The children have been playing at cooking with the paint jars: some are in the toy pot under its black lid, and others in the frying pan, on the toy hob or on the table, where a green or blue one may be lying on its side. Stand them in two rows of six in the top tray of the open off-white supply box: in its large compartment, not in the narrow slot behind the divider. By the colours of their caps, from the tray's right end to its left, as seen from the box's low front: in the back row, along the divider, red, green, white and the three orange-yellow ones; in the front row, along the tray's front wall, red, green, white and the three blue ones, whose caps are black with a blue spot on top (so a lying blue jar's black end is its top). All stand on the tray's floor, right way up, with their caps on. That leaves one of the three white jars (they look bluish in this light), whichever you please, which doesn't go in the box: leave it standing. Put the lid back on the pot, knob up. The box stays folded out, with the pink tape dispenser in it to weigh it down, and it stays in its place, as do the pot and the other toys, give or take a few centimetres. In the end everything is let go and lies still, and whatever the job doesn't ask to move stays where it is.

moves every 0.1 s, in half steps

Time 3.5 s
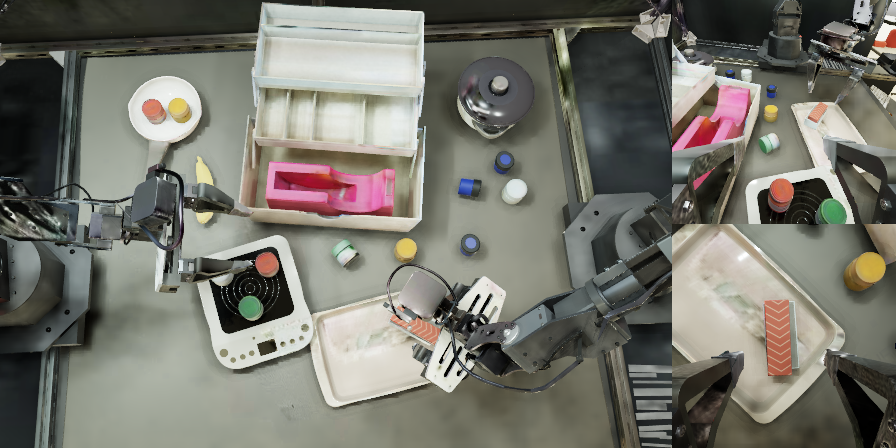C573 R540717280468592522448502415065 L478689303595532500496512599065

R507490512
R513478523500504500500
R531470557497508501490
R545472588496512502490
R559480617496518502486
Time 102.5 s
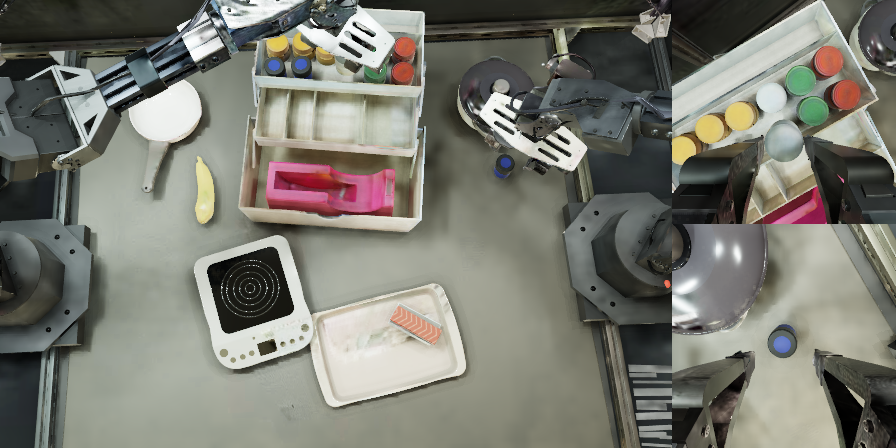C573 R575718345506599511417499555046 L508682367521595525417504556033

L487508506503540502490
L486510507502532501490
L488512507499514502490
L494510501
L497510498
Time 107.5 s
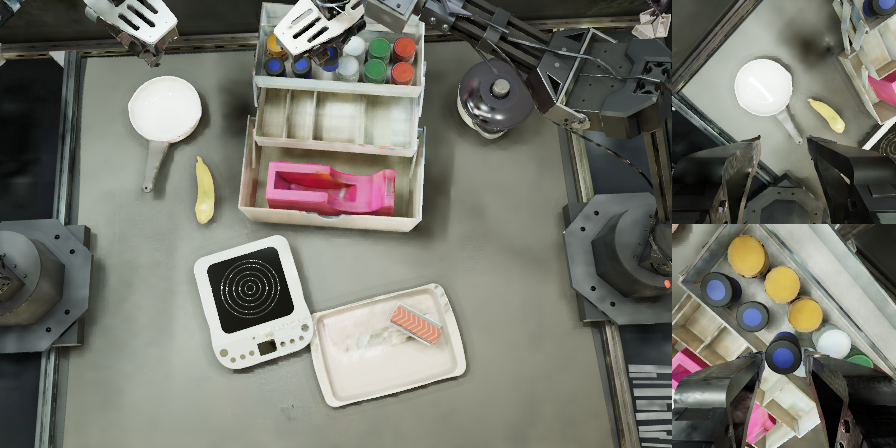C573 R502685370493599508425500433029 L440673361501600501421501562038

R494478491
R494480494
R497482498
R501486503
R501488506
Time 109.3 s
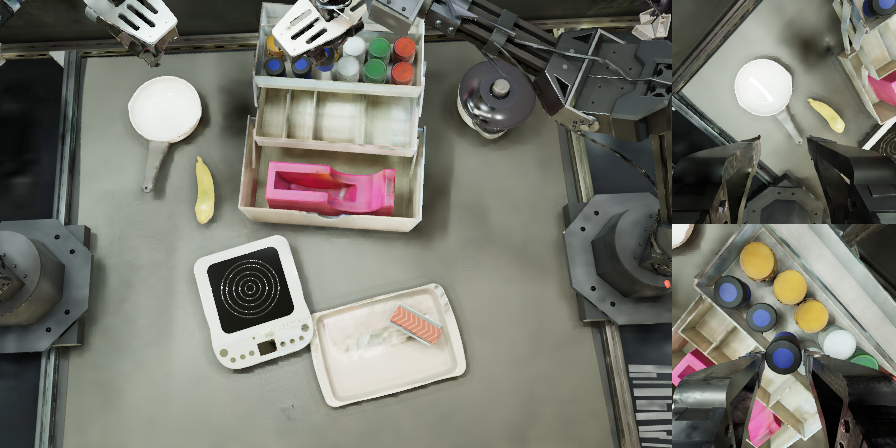C573 R501684369489599510425498434029 L440673361501600501421501562038

R503510499
R503522499
R501534498
R501540503498500499490
R501540506
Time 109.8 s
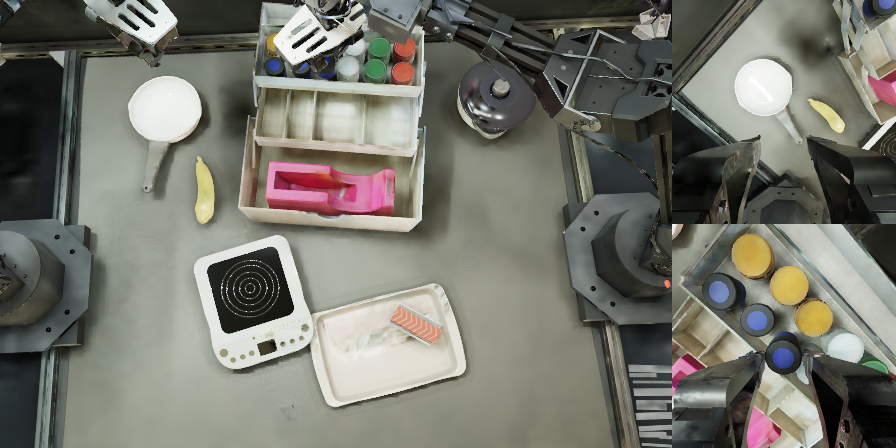C573 R501689369490599510425499434029 L440673361501600501421501562038

R501534506499500497490
R502528504
R502520504
R502516504
R503514502497500498514
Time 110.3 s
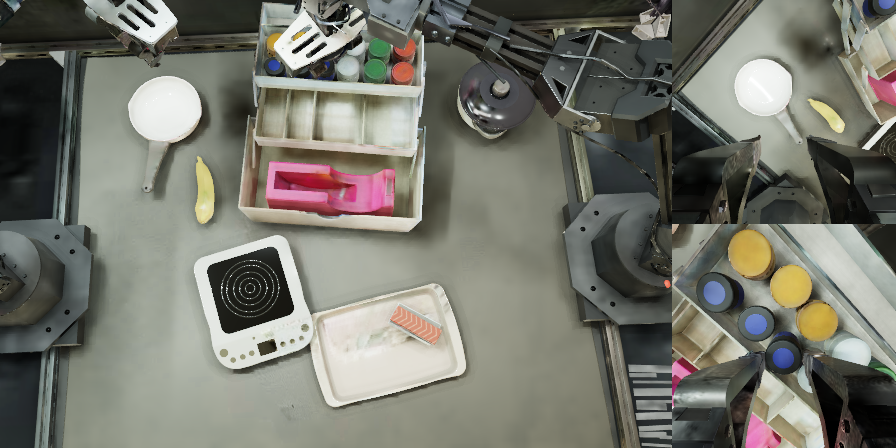C573 R501692369489599510425499434031 L440673361501600501421501562038

R503516502497500498505
R503516502
R504514505
R501494506501502498500
R498474506502500501500
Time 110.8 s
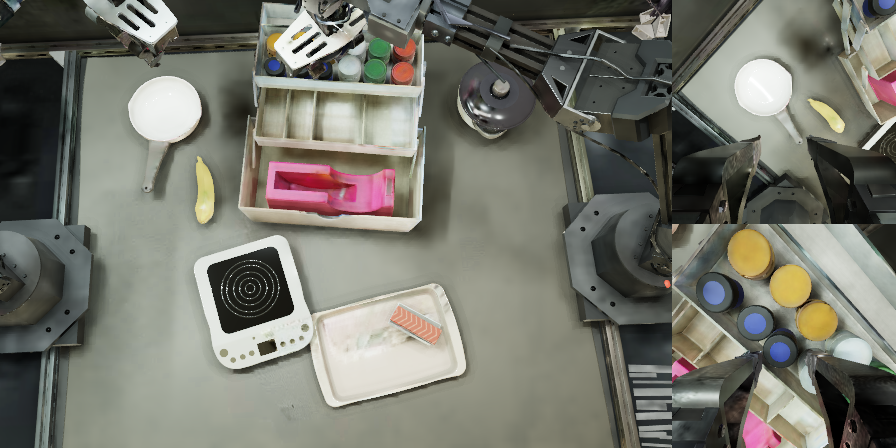C573 R501691369490599510425499434034 L440673361501600501421501562038

R512442503
R526418498
R564404490498498499500
R598400484497496498500
R632432475493496496500
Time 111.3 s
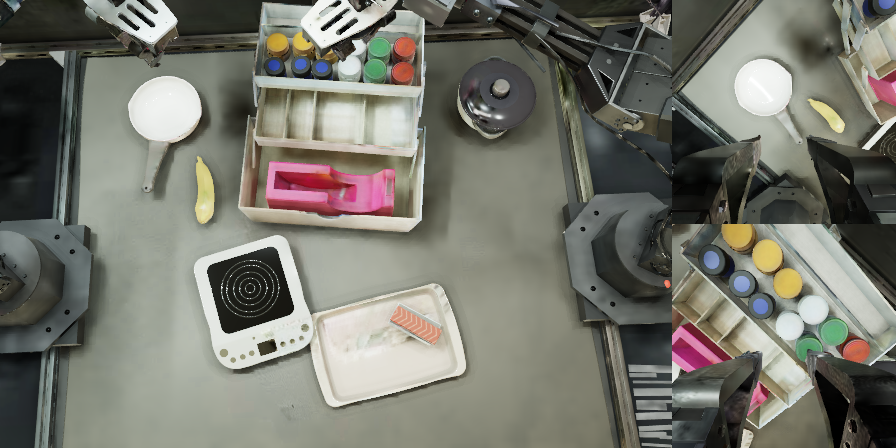C573 R513675367491599509426499433034 L440673361501600501421501562038

R653464470491494492500
R661490468491494492500
R663506465491494492500
R660514466491496492500
R659514464491496492500
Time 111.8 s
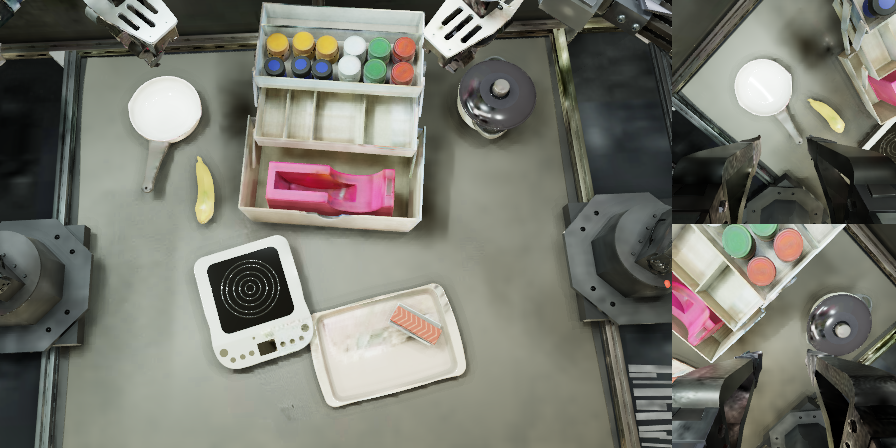C573 R549671360496600504429500430034 L440673361501600501421501562038

R642514468491496492500
R628514470490496493500
R591514479490496493500
R562514486492498494500
R529514493493498496500
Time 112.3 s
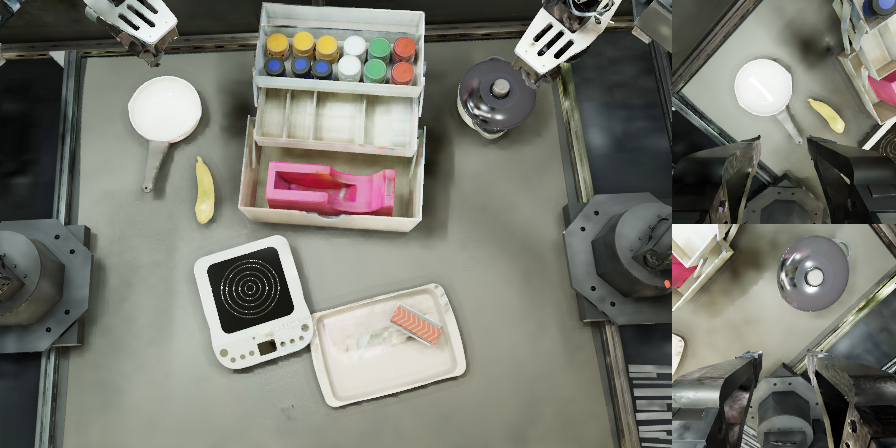C573 R572671355498600502430499428034 L440673361501600501421501562038

R509514497495500497500
R501514498495500497500
R498514499495498497500
R497514501495498497500
R497514501495498497500
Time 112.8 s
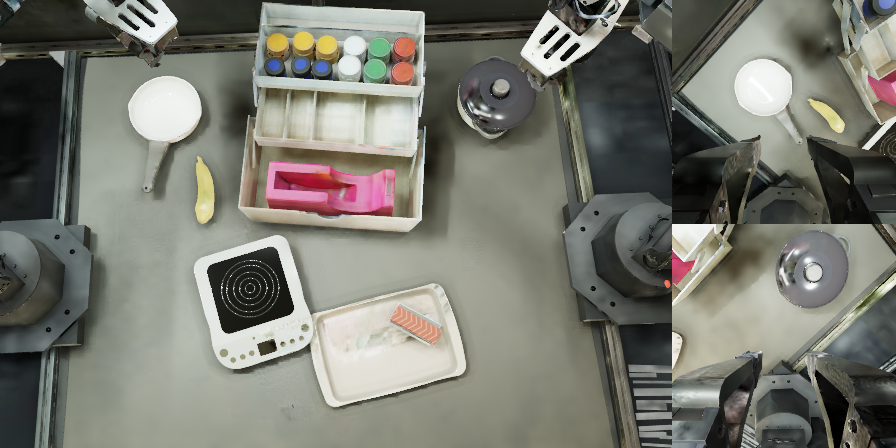C573 R573671354498600501431499428034 L440673361501600501421501562038

R497512501495500497500
R497510501
R499506502
hold
hold
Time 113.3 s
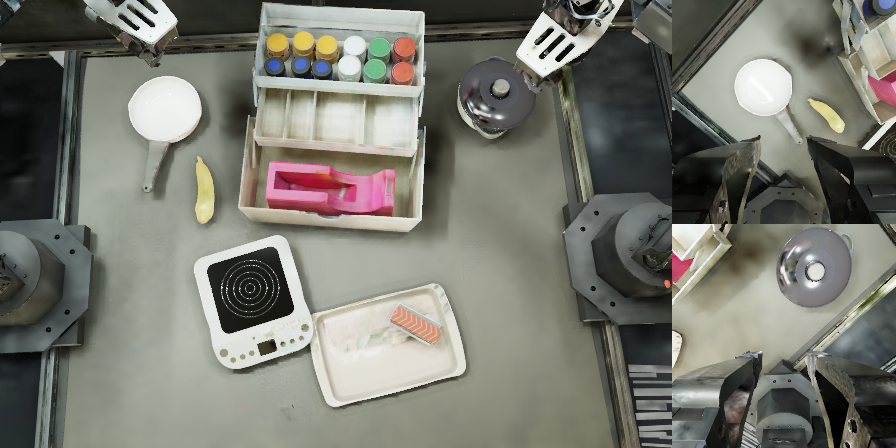C573 R572673355499600499431499428034 L440673361501600501421501562038

hold
hold
hold
hold
hold
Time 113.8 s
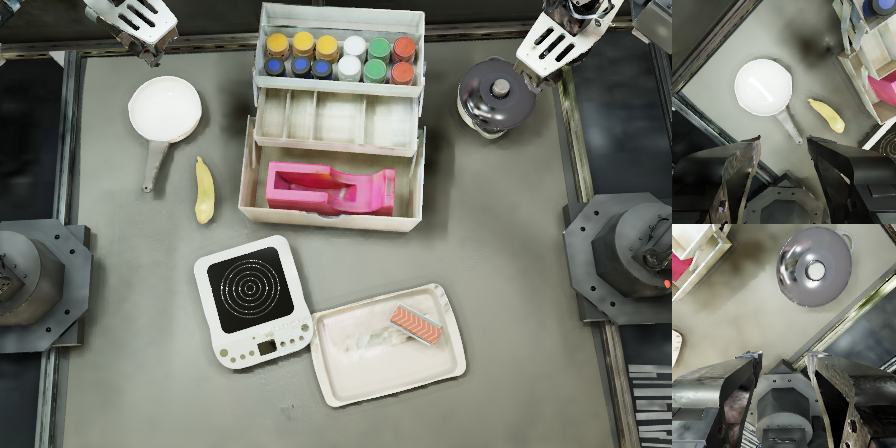C573 R572673354499600499431499428034 L440673361501600501421501562038

hold
hold
hold
hold
hold
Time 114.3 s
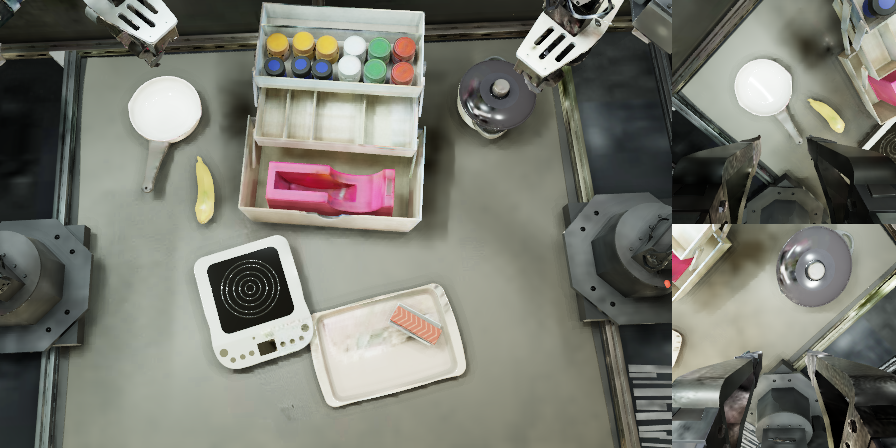C573 R572673354499600499431499428034 L440673361501600501421501562038

done
